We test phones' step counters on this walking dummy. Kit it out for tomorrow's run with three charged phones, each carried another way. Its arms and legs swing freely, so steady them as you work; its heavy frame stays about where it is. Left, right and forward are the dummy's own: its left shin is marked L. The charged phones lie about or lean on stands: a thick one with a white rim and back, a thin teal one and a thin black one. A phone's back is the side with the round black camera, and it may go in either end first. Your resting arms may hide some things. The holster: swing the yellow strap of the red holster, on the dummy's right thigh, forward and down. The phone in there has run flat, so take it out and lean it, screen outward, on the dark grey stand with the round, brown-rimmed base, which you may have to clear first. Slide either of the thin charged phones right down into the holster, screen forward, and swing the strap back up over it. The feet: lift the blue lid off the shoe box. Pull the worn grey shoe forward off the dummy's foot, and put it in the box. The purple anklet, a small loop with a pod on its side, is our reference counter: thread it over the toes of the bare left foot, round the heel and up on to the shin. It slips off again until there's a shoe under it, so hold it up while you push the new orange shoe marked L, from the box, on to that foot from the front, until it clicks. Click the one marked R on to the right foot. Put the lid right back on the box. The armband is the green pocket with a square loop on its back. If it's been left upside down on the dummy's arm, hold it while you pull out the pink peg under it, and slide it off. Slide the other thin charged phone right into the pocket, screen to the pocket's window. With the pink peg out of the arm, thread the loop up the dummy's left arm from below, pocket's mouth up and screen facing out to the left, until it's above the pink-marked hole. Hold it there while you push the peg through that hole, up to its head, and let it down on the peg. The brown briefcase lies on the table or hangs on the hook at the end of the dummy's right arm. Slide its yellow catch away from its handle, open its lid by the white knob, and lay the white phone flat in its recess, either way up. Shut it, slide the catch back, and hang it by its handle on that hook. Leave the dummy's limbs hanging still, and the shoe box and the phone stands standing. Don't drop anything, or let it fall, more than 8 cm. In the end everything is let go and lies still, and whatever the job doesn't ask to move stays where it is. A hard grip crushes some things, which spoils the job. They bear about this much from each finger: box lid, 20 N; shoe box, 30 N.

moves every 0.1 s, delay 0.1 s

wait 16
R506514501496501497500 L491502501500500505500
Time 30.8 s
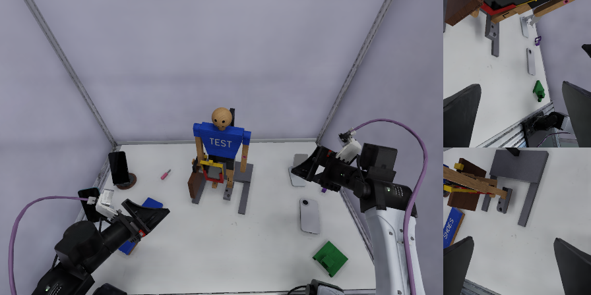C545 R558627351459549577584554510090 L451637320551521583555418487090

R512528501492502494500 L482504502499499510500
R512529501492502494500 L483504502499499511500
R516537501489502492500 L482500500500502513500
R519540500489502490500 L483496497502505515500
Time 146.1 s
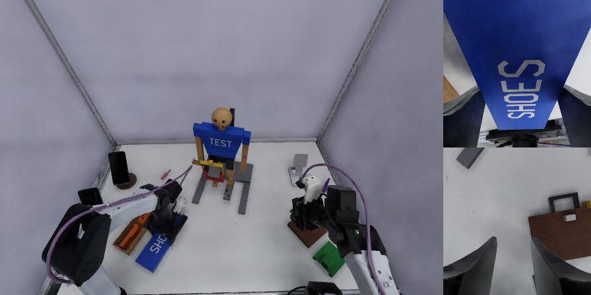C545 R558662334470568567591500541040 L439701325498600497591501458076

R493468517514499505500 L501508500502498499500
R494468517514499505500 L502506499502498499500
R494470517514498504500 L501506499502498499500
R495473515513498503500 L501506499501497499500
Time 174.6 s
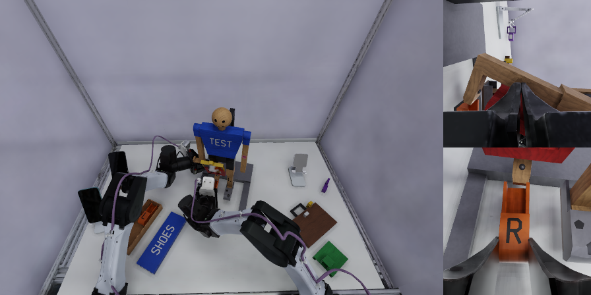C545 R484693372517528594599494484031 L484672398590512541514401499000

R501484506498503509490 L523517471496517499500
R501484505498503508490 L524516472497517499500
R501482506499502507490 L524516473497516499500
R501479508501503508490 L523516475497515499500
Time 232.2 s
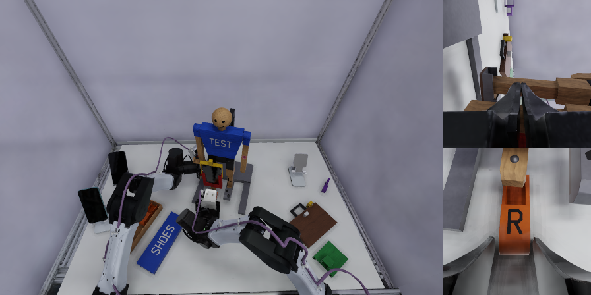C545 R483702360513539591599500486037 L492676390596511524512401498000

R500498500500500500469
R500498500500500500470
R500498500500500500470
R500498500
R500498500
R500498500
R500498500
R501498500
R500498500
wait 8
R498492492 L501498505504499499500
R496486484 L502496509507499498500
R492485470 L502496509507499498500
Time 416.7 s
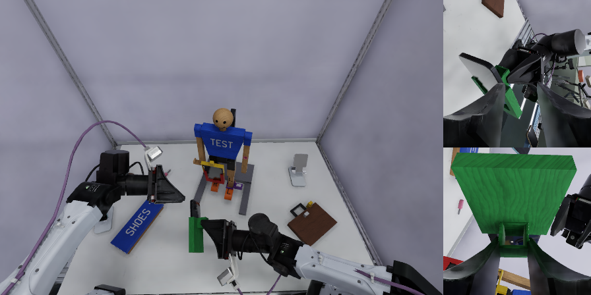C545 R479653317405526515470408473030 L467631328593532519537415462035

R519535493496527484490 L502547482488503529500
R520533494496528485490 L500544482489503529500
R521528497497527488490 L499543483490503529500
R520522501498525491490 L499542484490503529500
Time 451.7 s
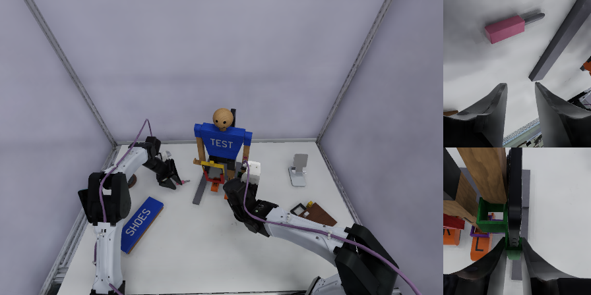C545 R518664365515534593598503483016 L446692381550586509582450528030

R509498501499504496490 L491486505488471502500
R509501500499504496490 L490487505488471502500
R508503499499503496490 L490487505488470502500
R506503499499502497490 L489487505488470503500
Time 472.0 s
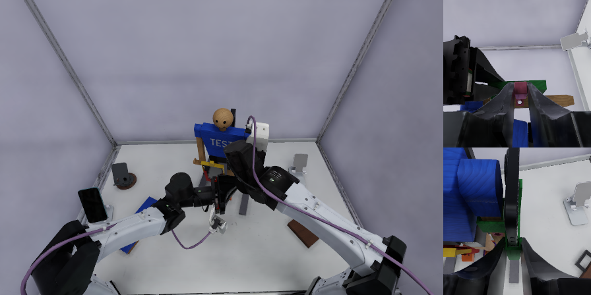C545 R520624367520531593598499479016 L512634346599499512501600503013

L501499515500497500490
L501499515500497500490
L501499515500497500490
L500499515499496500490
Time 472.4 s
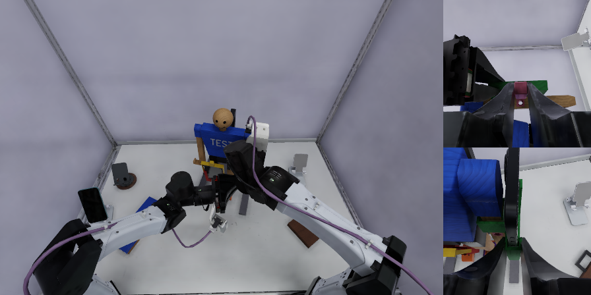C545 R520624367520531593598499479016 L512634347599499512501600504013

L500500513499497500490
L499501508
L500501505
L500502503
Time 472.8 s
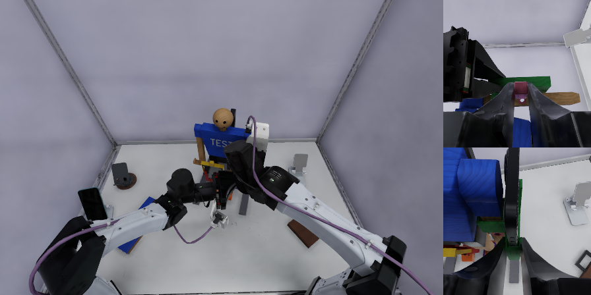C545 R520624367520531593598499479016 L512633349599498513501600504013

hold
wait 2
R500501501502500499490 L501501506
R500501502504500499490 L502501511
R500500503505500499490 L502501513
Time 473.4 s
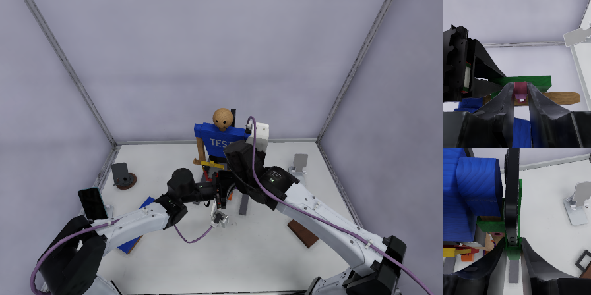C545 R520625367520530593598499479016 L512633350599498514501600504013

R501496503507500498490 L501502511
R501492504508501498490 L501503508
R501491504509501498490 L502502505
R501490503507501499490 L503502506
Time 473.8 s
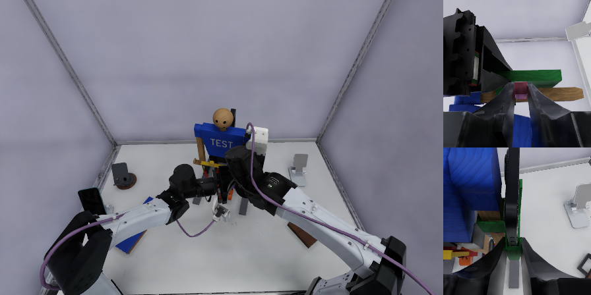C545 R520627367521526594598499479016 L512633355599498516501600504013

R501490503505500499490 L503502506
R501489502503500500490 L502502504
R501490501 L501503501498502501490
R500492501 L501504497498503501490
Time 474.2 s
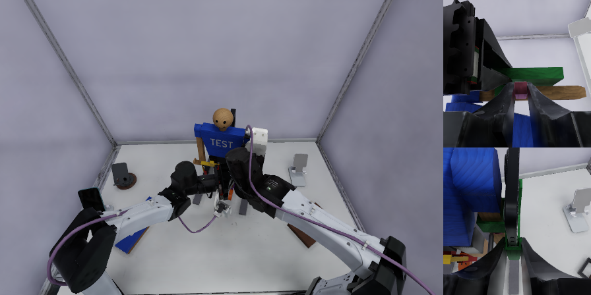C545 R521626368521523595598499478016 L513633358599498517502600505013

R500492500 L501504496498503501490
R500493500 L501504496498503501490
R500494500 L501503496498503501490
R500495500 L501503497498502501490
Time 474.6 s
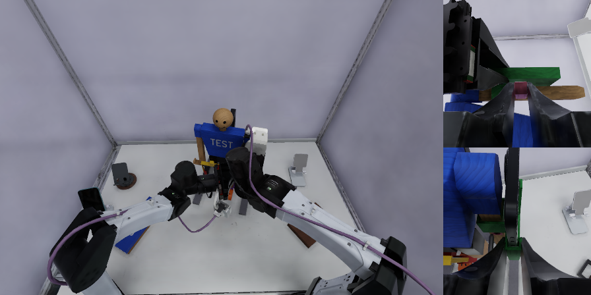C545 R521625368521522595598499479016 L513633358599498516501600504013

R500496500 L501502498
R500497500 L501501499
R500497500
R500497500
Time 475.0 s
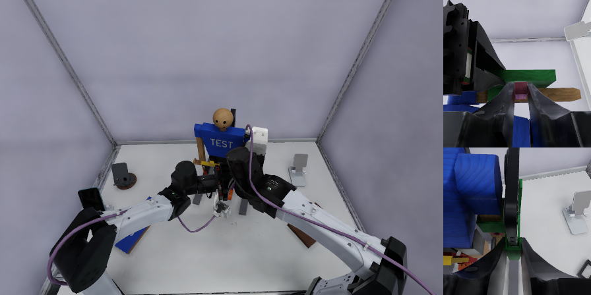C545 R521625368521522595598499479016 L513633357599499515501600503013

R499497500
R499498500
hold
hold
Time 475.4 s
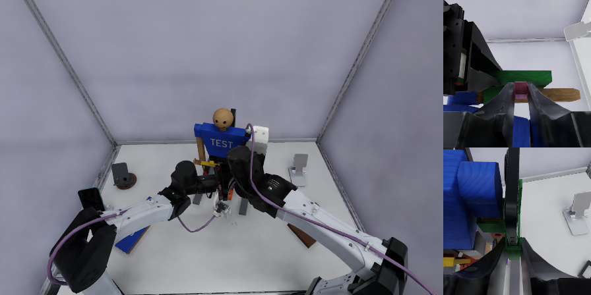C545 R521624368521521595598500479016 L513634357599499515501600502013

R500502500
R500502500
R500502500
R500502500
R500502500
R500502500
R499502500
R499502500 L501499499
L501498499
L501498499
R500502499498500500490 L501498499
R499501499496500500490
R499501498495500501490
R498502498494500501490
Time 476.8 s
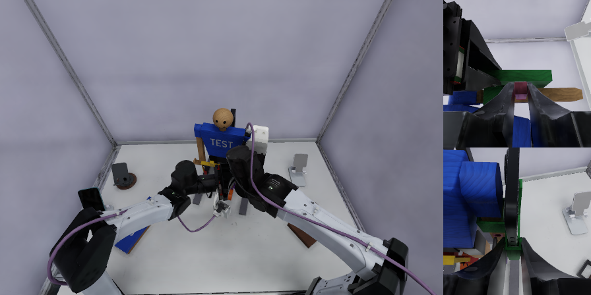C545 R520623367521523595598499479016 L513633357599499515501600503013

R498504499494500502490
R498504499493500502490
R498504499493500502490
R498504498493500502490
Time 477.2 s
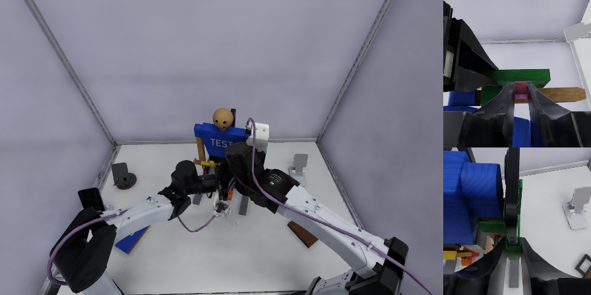C545 R520623366520528594598499479016 L513633357599499514501600502013

R498504498493500502490
R498504498493500502490 L499499500498500500490
R499504498493500502490 L499499500496501501490
R499504499494500502490 L499498501495500501490
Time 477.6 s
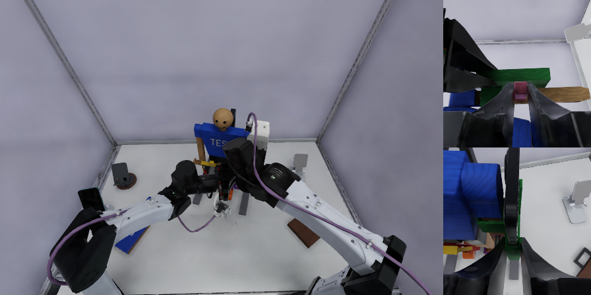C545 R520622366520533592598499479016 L514633357599499514501600502013

R499504499494500501490 L499497501494500501490
R499504499495501501490 L499498502494500501490
R499505500497501501490 L500498502494500502490
R499505500 L499498502494500502490
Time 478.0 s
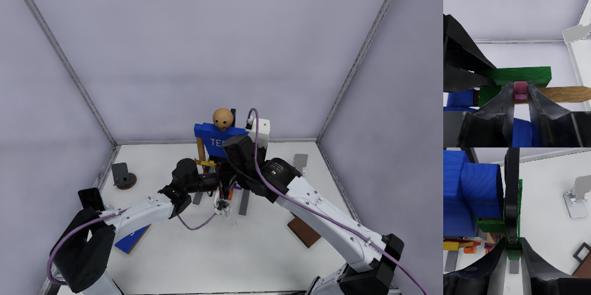C545 R520622365519537591598499479016 L514632357599500514500600499013

R499505501 L498499503495500501490
R499505501 L498499502496500501490
R500505501 L498500502497500500490
R500505501 L498500502
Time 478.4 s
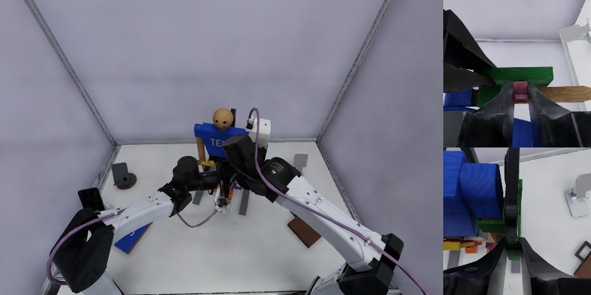C545 R520622365520538591598501479016 L514632358599502515499600495013

R500504501 L498500501
R500504501 L498500501
R500504501 L498500501
R500504500 L498500501
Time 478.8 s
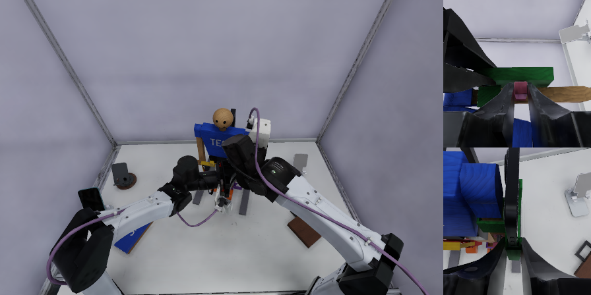C545 R520622365520538591598501478016 L514632358599502515499600494013

R500504500 L498500501
R500503501
R500502501
R500502501
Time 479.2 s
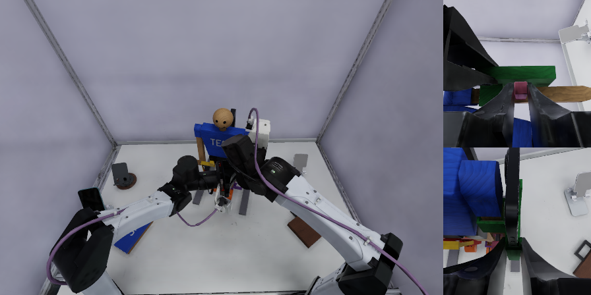C545 R520623365520538590598500479016 L514632358599502515499600493013

hold
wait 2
L500501504
L500501508501499500490
L501502509
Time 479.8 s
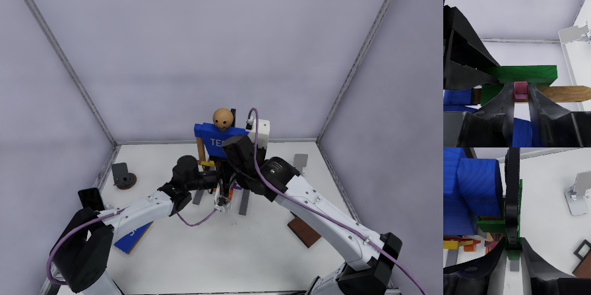C545 R520623365520539590598500479016 L514632358599502514499600493013

L501502511
L502502511
L502502511
L502502511502498500490
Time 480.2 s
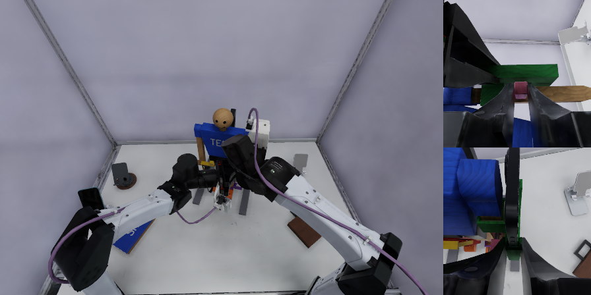C545 R520623365520539590598500479016 L514632359599502513499600493013

L502502512502498500490
L502502511502498500490
L502502511503498500490
L502502510503498500490
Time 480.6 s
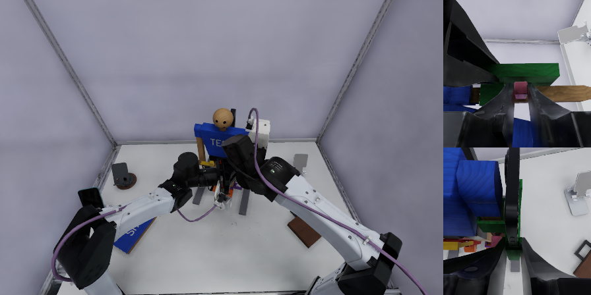C545 R520623365520539590598500479016 L514632360599502513499600492013

L502502510503498499490
L502502508502498499490
L501502506
L502501504501499500490
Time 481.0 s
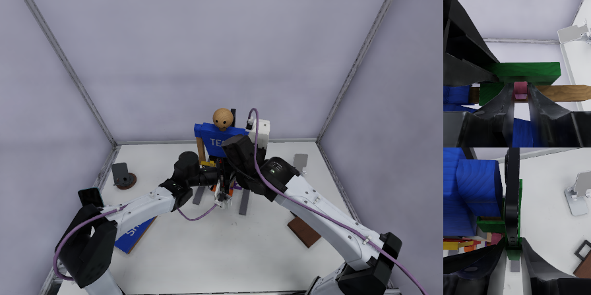C545 R520623365520539590598500479016 L514632361599503513499600492013

L502500503
L502500503
L502500503
L501500503
L502501503
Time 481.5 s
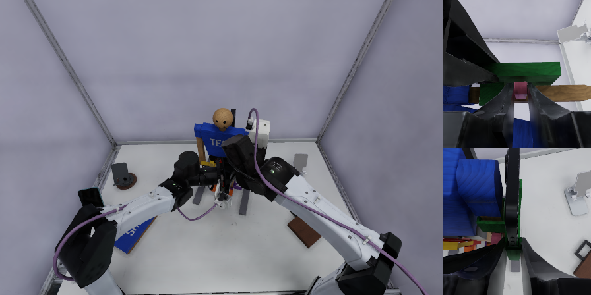C545 R520623365520539590598500479016 L515632361599503513498600492013

L502501502
L501501502
L501501502
L501501502
L501500502
L501500502
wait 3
L500500501500500500514
L500500500500500500511
L501500500500500500510
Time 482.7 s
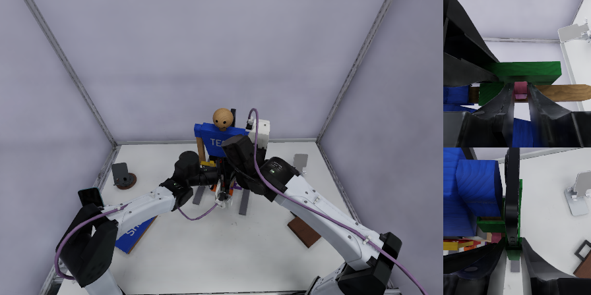C545 R520623365520539590598500478016 L515632362599503514498600492018

L501499498
L501497496
L501498496
L488498492
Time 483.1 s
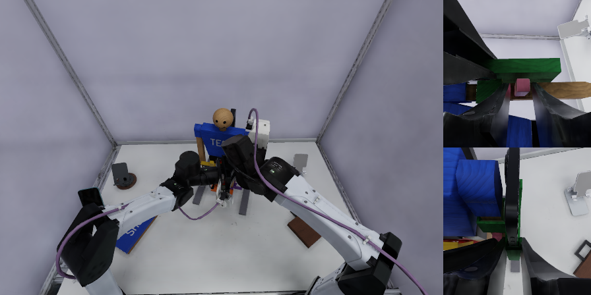C545 R520623365520539590598500478016 L515632363599503516498600492023

L474499489
L462499485
L454497481
L468493481501503499500
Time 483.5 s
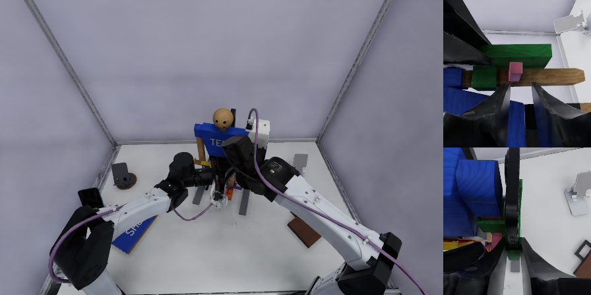C545 R520623365520539590598500478016 L508634363598504518498600491023

L483493483502504499500
R500504500501500499490 L495500486500504500500
R500509501502500499490 L498506488499504501500
R500514502504500499490 L498507489498503501500
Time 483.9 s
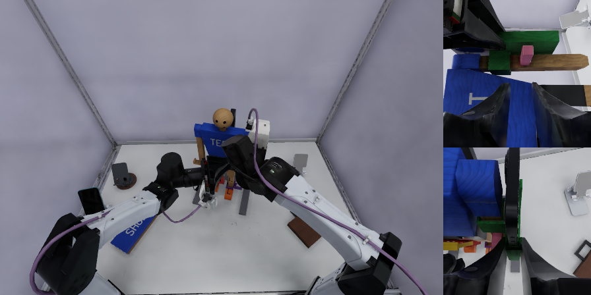C545 R520624366520539590598500478016 L502630361598502517499600494023

R501512502506500499490 L498506489498503501500
R502503501506499501490 L498504491
L498499493
L499497496
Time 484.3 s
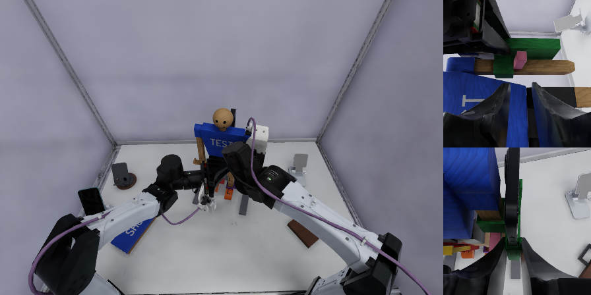C545 R520628367521534592597501477016 L502632359599503515498600492023

hold
R500501498 L500503500
R500501498 L500504501
R500501498499499500514 L500504501
